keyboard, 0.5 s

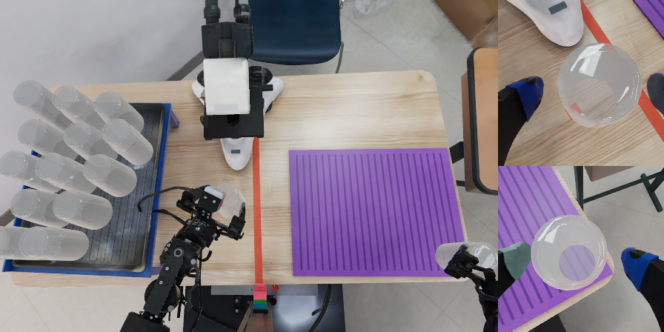R 469 734 7, 36 70 62, 87 0 -49, 82. L -90 758 152, 37 59 72, 89 0 -46, 86. Camera 868, -4 96 29, 100 5 0

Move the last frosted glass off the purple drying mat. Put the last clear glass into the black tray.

R> f2 s1 L> f3 q1
